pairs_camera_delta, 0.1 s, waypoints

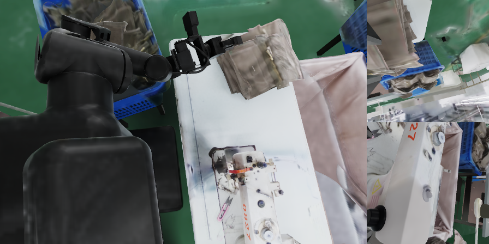R 140 462 543, 77 -19 61, 38 91 -18, 107. L 180 -280 712, 85 -36 39, 41 -1 -91, 43. Camera 834, 0 -18 -98

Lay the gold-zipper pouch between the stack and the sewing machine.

L: position x=-4 y=+105 z=+17 rotation rx=-2.9 ry=+13.7 rz=+0.3 grip=+1
